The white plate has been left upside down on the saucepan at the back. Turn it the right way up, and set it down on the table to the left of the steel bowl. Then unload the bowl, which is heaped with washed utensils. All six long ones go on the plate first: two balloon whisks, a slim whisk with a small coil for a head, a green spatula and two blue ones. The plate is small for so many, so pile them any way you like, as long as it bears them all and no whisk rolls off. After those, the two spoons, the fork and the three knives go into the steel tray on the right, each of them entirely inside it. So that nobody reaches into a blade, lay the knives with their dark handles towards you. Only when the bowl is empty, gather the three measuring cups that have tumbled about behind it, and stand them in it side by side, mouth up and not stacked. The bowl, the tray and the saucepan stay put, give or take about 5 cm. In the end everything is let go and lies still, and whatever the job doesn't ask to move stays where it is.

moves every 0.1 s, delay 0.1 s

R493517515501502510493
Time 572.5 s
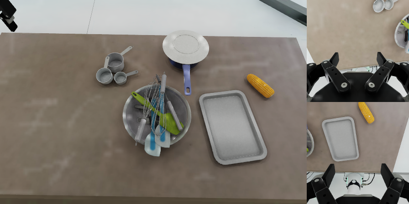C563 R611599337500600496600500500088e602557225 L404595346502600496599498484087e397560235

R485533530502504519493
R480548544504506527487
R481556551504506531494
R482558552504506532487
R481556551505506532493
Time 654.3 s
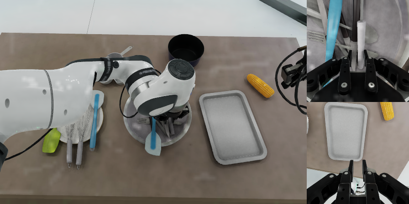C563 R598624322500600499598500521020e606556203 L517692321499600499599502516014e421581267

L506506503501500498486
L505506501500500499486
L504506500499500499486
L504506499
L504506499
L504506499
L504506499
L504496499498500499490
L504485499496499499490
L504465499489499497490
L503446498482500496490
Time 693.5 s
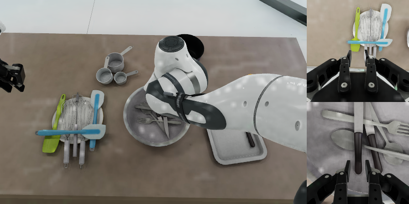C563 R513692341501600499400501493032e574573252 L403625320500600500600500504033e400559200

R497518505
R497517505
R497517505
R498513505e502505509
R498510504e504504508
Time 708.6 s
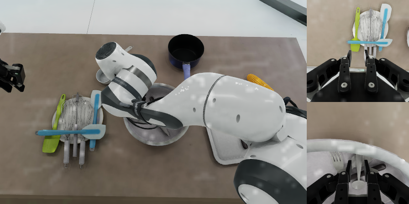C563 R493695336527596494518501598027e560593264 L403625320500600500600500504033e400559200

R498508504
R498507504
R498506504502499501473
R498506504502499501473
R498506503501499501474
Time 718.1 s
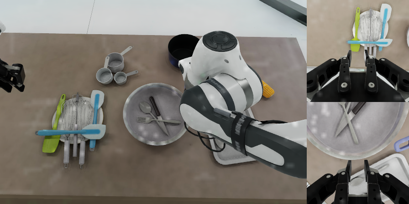C563 R529667320497600499533502595028e591558226 L403625320500600500600500504033e400559200

R472529509501473497500
R478538510501484497500
R485545510501492497500
R490548509501495496500
R492549508501497497500
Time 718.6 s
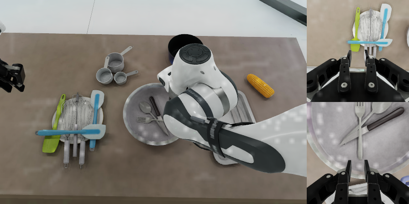C563 R521679320497600499512501599028e586561233 L403625320500600500600500504033e400559200

R494549506501498497500
R496535506501498497500
R497522505501499497500
R498510506
R498503506
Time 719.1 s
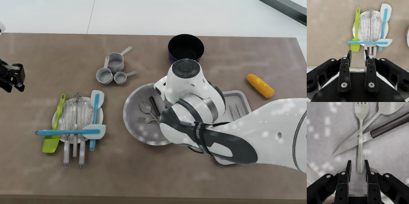C563 R520691320498600498510502599028e582564239 L403625320500600500600500504033e400559200

R499501506
R499501506
R498501505
R497502504
R498502504
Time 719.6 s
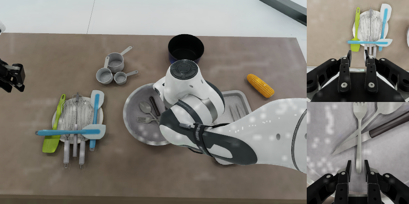C563 R520690321500600500510500600028e582564239 L403625320500600500600500504033e400559200

R499503503
R500502502
R501501501
R502500500
R503499500
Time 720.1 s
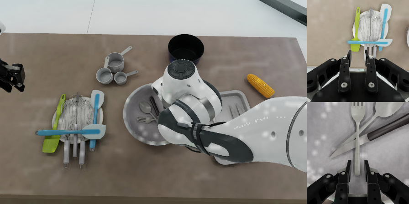C563 R519691322500600500510500600028e581564241 L403625320500600500600500504033e400559200

R503499499
R502499499
R501499498
R500498499
R500498499
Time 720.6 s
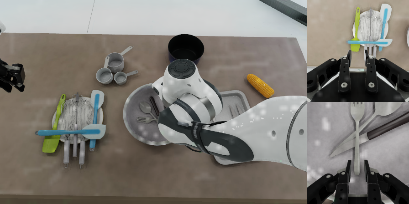C563 R520691322500600500510500600028e581565241 L403625320500600500600500504033e400559200

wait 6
R500505500
R499510502
R499514502
R499517502
R498519502
R498520503
R498520503
R498520503
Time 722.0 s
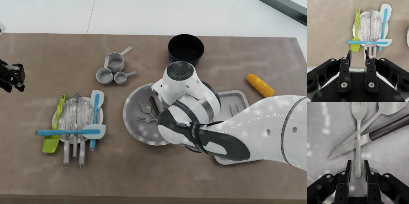C563 R520695321501600499509501600028e580566242 L403625320500600500600500504033e400559200

R498516503
R499513502
R499509502
R499508502
R499507502501501501472
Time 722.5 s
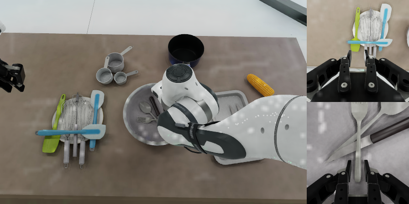C563 R520697321501600498509501600028e579566244 L403625320500600500600500504033e400559200

R499507502501501501472
R500507502501500501474
R501506501501500501489
R502505500500500500489
R502505499500500500489
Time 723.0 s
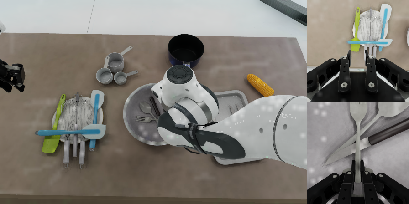C563 R519698322500600500510500600012e579567244 L403625320500600500600500504033e400559200

R503504499
R503504499
R503504498
R503504498
R503494498
R503483498
R503463498
R503443498499500498490
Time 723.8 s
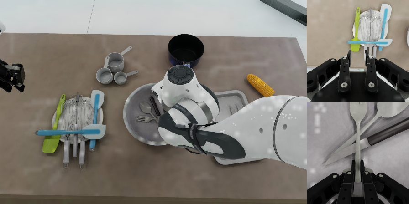C563 R519698323500600500510500600012e580566242 L403625320500600500600500504033e400559200

R503423497
R502411496
R509413492500502500490
R516420488499505501490
R531442483498519502490
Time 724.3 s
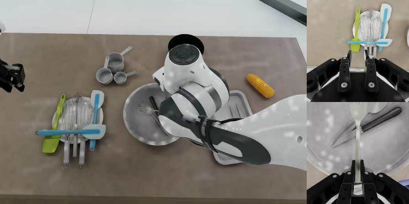C563 R523673323503600502512498599012e585561233 L403625320500600500600500504033e400559200

R542461479498532502490
R552478474498541503490
R557487469498545504490
R559491466498546504490
R560491466499547505490
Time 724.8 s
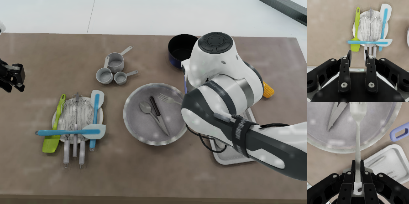C563 R543667319505600500557497582012e593557221 L403625320500600500600500504033e400559200

R559493466500547505490
R557495467501547505490
R552502470502545505490
R548509472502543506490
R541526475502534506490
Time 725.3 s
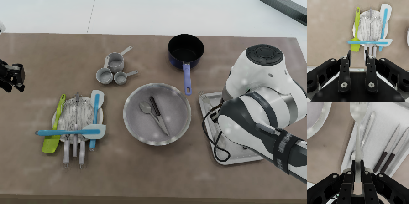C563 R567671310505600498593496535012e599556210 L403625320500600500600500504033e400559200

R536539478502526505490
R520530484501516505490
R506515489501509505490
R496499495501504504490
R492492500501503504490
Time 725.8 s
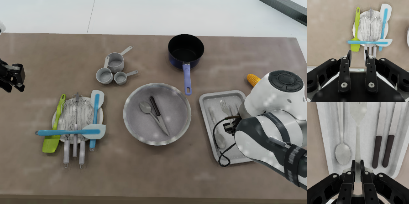C563 R578683304504600498599496515012e600556207 L403625320500600500600500504033e400559200

R491490500501502504490
R491490500501502504490
R493490500501501504490
R495491500
R497493500
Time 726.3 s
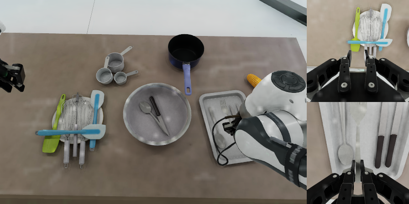C563 R576681305501600499599500512012e600556206 L403625320500600500600500504033e400559200

R499496499
R500499498
R501501497
R502502497
R502502498
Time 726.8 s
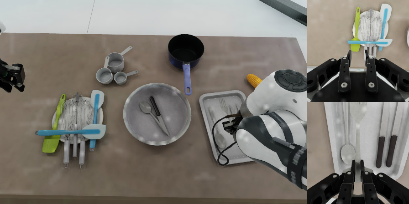C563 R576680305500600499599500513012e601556204 L403625320500600500600500504033e400559200

R502501499
hold
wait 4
R500514500
R500527500
R499534501
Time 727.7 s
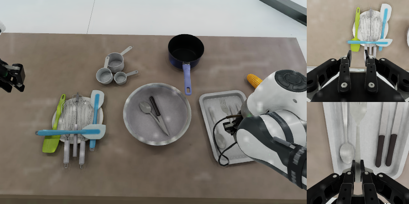C563 R576681304500600499599500513012e600556205 L403625320500600500600500504033e400559200

R499537503
R498532505
R498526506
R498521506
R498519506
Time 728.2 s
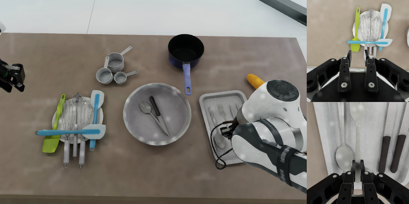C563 R576691303500600498599500513012e599556211 L403625320500600500600500504033e400559200

R498515505
R498512505
R498509505501500500514
R498507505501500500510
R498506505501500500510
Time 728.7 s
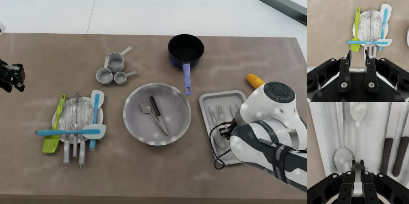C563 R576693303500600498599500513020e599556213 L403625320500600500600500504033e400559200

R498506505
R499506504
R499505503
R500503502
hold
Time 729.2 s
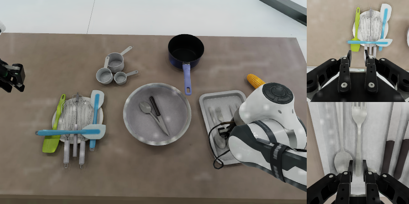C563 R576695304500600499599500513021e598556215 L403625320500600500600500504033e400559200

hold
R500498501
R500498501
R497474502500495499500
R495450503500490499500
R488431504500477500500
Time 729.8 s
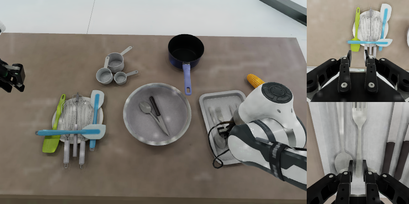C563 R575692306500600498599500516021e599556213 L403625320500600500600500504033e400559200

R482419504501466500500
R477432502502460500500
R473449501501458500500
R472470501500455500500
R472484503499453499500
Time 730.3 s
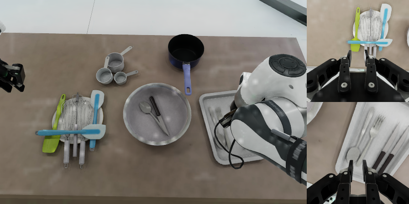C563 R566669310499600501580500560021e600556205 L403625320500600500600500504033e400559200

R471492506498451498500
R470497509498451498500
R468501512498450498500
R468502513498450497500
R467502515498450497500
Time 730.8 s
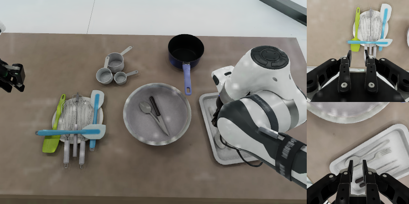C563 R554667313498600501529499596021e599556210 L403625320500600500600500504033e400559200

R467501515499450497500
R467501516499450497505
R468501516500450497505
R469500516503451495505
R469500516506451494500
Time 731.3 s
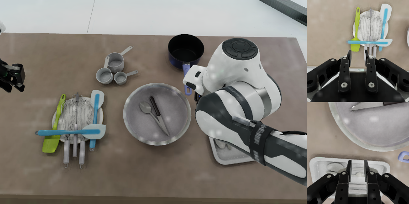C563 R540667319498600501466499594026e595557219 L403625320500600500600500504033e400559200

R468500517510452493500
R467500516512452492500
R467500516514452492500
R466499515514452492500
R467499515514452493500
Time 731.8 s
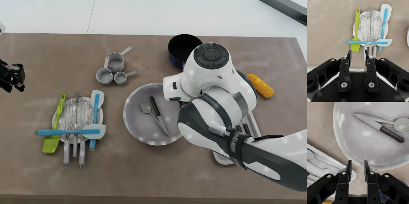C563 R528667325500599515418492557026e591558224 L403625320500600500600500504033e400559200

R467499515514452493500
R468500515514452493500
R468502514515452493500
R470506512515452492500
R473510510515452492500
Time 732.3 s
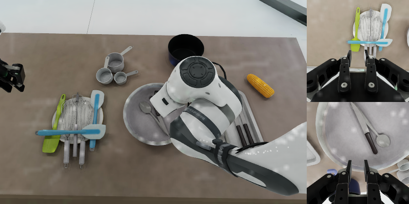C563 R515667332492595531400493497026e588559228 L403625320500600500600500504033e400559200

R477520507511465494500
R480529505507478496500
R485539503504488497500
R487545502502493497500
R489548502502496498500
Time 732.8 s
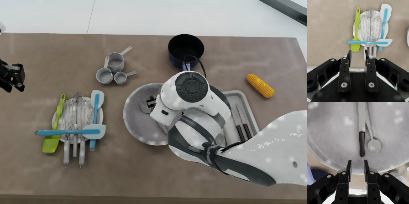C563 R508678334486593535405498468026e583562235 L403625320500600500600500504033e400559200

R491548503502498499500
R493533504
R495517503
R496503503
R496496503
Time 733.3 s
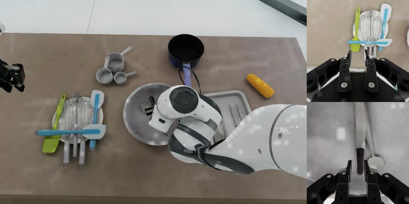C563 R507691335486593535406498467026e578566242 L403625320500600500600500504033e400559200

R497494502
R498496501
R499497500
R500498499
R501498500
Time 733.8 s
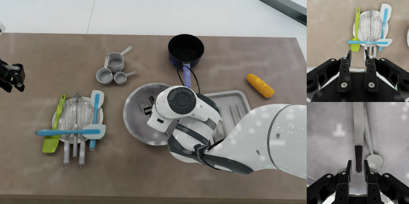C563 R505690335486592537406499466027e578566242 L403625320500600500600500504033e400559200

R502499500
R502499500
R502499499
hold
hold
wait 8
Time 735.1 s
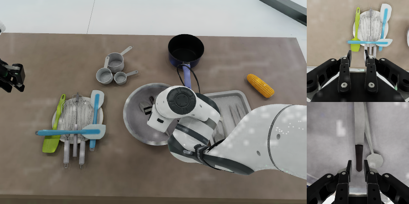C563 R506690335487592537406500466027e578566242 L403625320500600500600500504033e400559200

hold
R499506500
R498511501
R498515502
R497517503
R497519504
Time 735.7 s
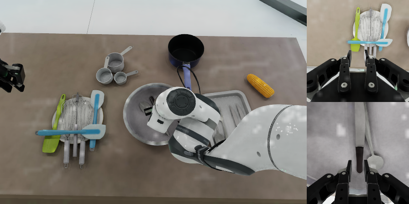C563 R506691335488592537406501466027e577566242 L403625320500600500600500504033e400559200

R496520504
R494520505
R493520504
R493517504
R494513504
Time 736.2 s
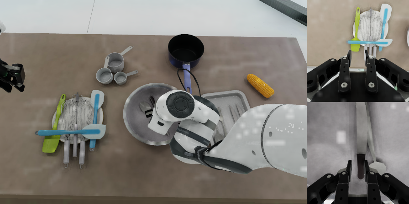C563 R507695334488592536406501467027e576567244 L403625320500600500600500504033e400559200

R495511504
R494509505
R494508505500499501474
R494508505500499501474
R494508505500499501475
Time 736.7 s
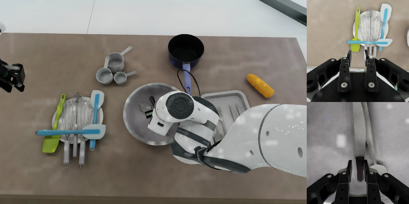C563 R507696334488592536406501467016e576568244 L403625320500600500600500504033e400559200

R494508505500499501484
R495508505500499501484
R496508504500500501484
R496508504
R496508504
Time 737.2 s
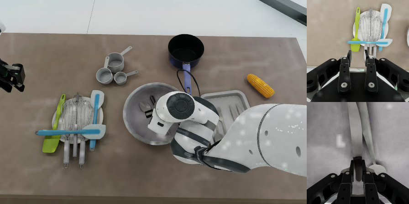C563 R506696335487592537406500466016e576568244 L403625320500600500600500504033e400559200

R497508502
R498508501
R499497500
R500487500
R500468500
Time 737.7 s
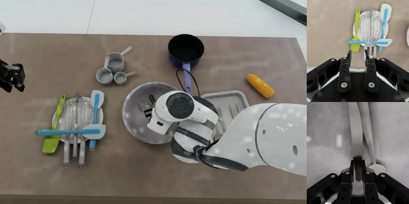C563 R506696335486592537406500466016e576568244 L403625320500600500600500504033e400559200

R500448500
R503428499
R508414496
R517417492
R524425488500501500490
